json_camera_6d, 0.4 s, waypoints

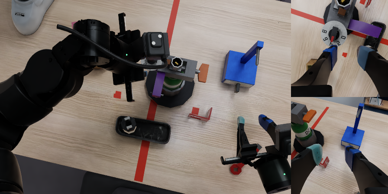R 217 47 615, -13 -76 63, 99 -14 4, 35. L -8 -68 626, 36 9 93, 11 98 -14, 25. Camera 821, 0 -19 -98
{"right": {"position": [0.217, 0.047, 0.615], "rotation": [-0.055, -0.632, -0.773, 0.989, -0.138, 0.043], "gripper": 0.035}, "left": {"position": [-0.008, -0.068, 0.626], "rotation": [0.926, -0.150, -0.347, 0.107, 0.984, -0.140], "gripper": 0.025}}

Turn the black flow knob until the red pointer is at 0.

{"right": {"position": [0.217, 0.046, 0.614], "rotation": [-0.062, -0.627, -0.777, 0.989, -0.145, 0.037], "gripper": 0.036}, "left": {"position": [-0.001, -0.097, 0.612], "rotation": [0.964, -0.037, -0.264, -0.014, 0.983, -0.186], "gripper": 0.024}}
